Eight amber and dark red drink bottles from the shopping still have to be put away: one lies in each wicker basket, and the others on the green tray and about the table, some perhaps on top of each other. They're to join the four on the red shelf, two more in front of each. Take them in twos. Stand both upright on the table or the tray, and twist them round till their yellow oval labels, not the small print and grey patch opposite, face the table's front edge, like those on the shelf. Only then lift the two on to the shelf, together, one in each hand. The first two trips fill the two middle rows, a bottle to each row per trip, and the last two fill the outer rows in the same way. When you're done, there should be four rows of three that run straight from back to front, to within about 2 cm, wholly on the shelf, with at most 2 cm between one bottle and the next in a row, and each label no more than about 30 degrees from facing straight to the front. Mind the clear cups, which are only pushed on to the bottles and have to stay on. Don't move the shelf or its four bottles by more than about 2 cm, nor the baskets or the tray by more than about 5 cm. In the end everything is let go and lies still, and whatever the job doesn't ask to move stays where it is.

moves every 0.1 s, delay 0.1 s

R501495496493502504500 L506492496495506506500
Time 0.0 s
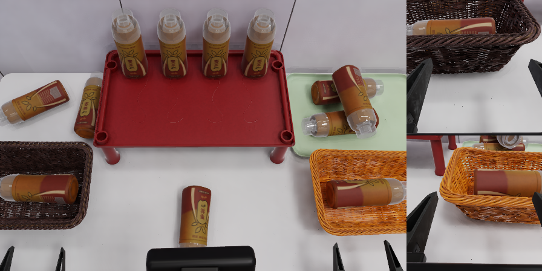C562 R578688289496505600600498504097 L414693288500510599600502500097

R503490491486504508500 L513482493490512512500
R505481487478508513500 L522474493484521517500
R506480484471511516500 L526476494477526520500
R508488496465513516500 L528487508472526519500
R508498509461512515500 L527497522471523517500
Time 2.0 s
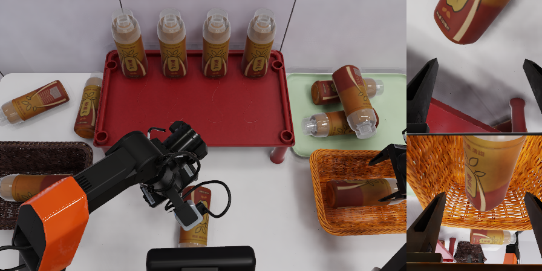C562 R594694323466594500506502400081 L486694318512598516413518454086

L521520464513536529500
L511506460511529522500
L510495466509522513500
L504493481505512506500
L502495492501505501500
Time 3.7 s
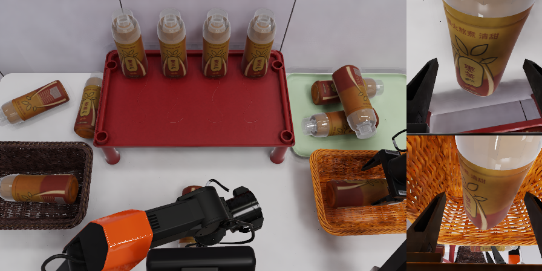C562 R593703323466594498505500400081 L495707307489593535401486506086

R496521497 L495521507501500500500
R497510499501500501470 L498510504501499499464
R498504499501500501470 L499503502500499499464
R499501500501500500482 L499500501500500500477
R499500501501500500487 L500500502500500500485
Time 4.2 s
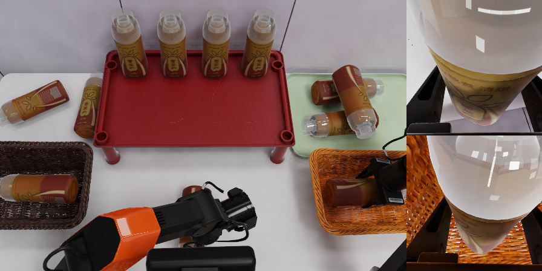C562 R592710321465594497505499400064 L493714309488593536401485506065

R499500501501500500487 L500500502500499499485
R499501501501500500487 L499500501500499500485
R500499501 L500499502
R500498501 L500498501
R501486503506499498490 L495492508501492495490
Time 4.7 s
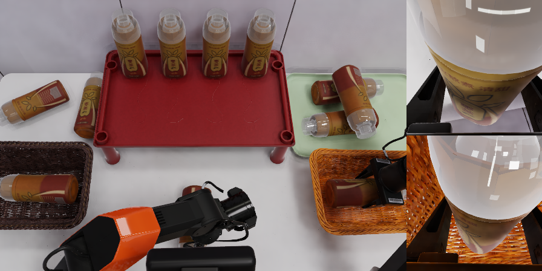C562 R592710321466594498505500400064 L493714309488593536401485506065

R503475504511498495490 L492486516501485490490
R505451508522497491490 L484474530504470482490
R506433510531496487490 L481463539508459475490
R493425516542488488490 L480464532512455473490
R480424519547480490490 L480471520515453474490
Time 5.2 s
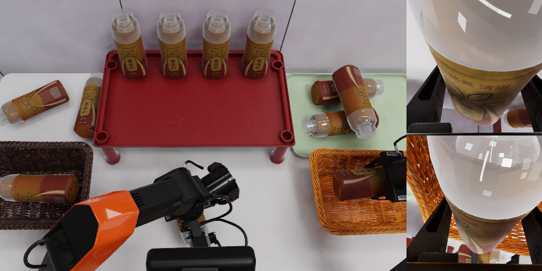C562 R593695325474594523513527405064 L486709319492593536409508459065

R460438517545472495490 L482478509517456476490
R446453515541467498490 L484481507518459477490
R437473510535463498490 L486480508520461474490
R437486506533462496490 L487480509522462472490
R440497501532462493490 L486479508523463470490
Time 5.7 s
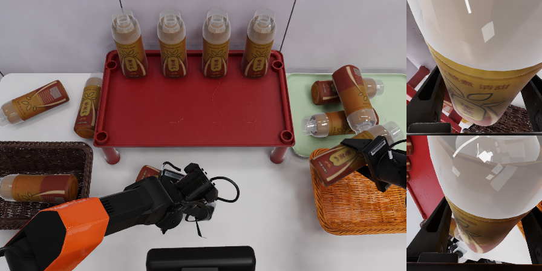C562 R571676333452566558553575459064 L476704325489582557476553419065

R444503499533463489490 L485478507524464469490
R451509497536466484490 L485478506524466466490
R457513496538469480490 L485479506524467464490
R460514494540473479490 L484479505525468462490
R460512494540475480490 L483479504525470461490
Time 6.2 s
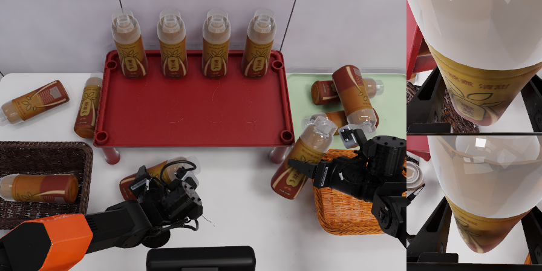C562 R546683331432549555572556541064 L467699328483561578557570458065

R459511494537480482490 L482483501525472459490
R458511496534485485490 L480486500525472459490
R460513495524490491490 L477495498521475464490
R464515495515495496490 L476502496518478469490
R472514495508499499490 L475506495514483478490
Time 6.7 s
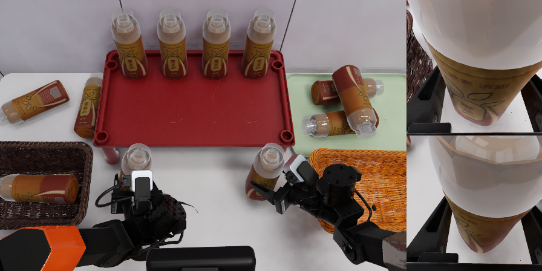C562 R528692327428538558565505576064 L456697328474541587596521519065

R478510496505500500490 L477507496510488486490
R487501499504500501490 L486503499506493493490
R494493503504499502490 L495497501504497498490
R498489505504500502490 L501493502504498498490
R499489505504500502490 L501492501503499498490
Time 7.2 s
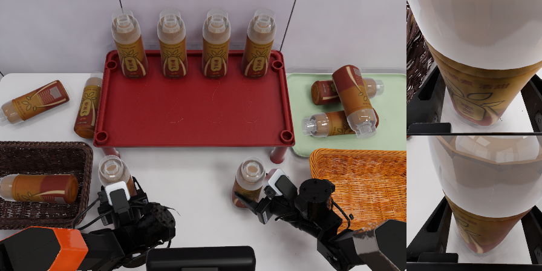C562 R521699325429538559564501577064 L449702326467537587594504533065

R498489504504500502490 L501493501503499499490
R498489504504500502490 L502493501503499498490
R498489504504500502490 L502494501502499498490
R499491504503500502490 L502496501
R499494502 L501497500
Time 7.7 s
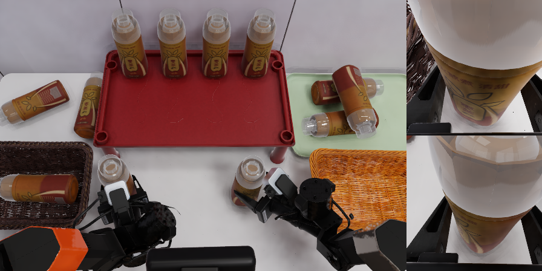C562 R521697325428536559564501577064 L449700327467535587594502535065

R500497500
hold
hold
hold
hold
